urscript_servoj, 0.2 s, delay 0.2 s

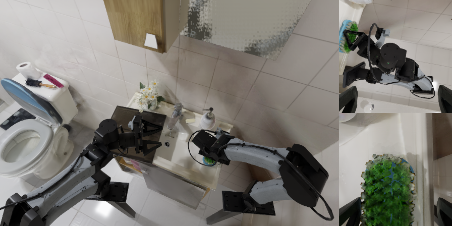R joints 52 81 40 -43 27 69, 201 -175 47, 42 -20 -89, -34 -94 5, 88. L joints -29 39 19 12 46 -95, 163 80 234, 26 -96 -10, 20 -5 98, 94. Camera -164 21 886, 56 3 -83, 8 -100 1
servoj([0.9065, 1.4169, 0.7065, -0.7478, 0.4668, 1.2084]) # right
rq_move(25) # right
servoj([-0.5128, 0.6746, 0.3261, 0.2102, 0.7953, -1.6562]) # left
rq_move(12) # left

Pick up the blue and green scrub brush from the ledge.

servoj([0.8746, 1.4402, 0.6820, -0.6285, 0.4454, 1.1532]) # right
rq_move(38) # right
rq_move(13) # left
